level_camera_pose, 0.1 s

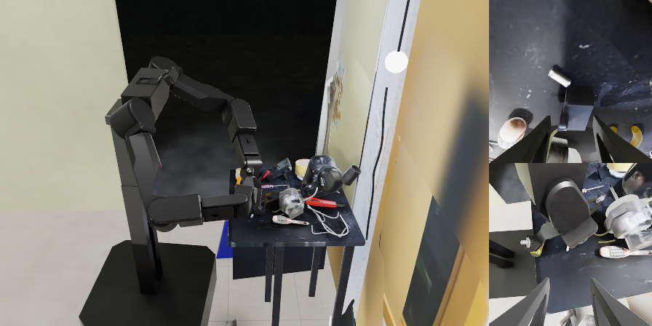R 20 1074 1331, 13 71 70, 98 0 -18, 43. L 65 1221 1456, 28 96 2, -34 9 94, 43. Camera 1251, 0 56 83, 100 0 0
R505769583513571570598500482043 L516805614528596502466509594043

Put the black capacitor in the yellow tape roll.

R505768583513571570598500482044 L515807614527596502466508594042
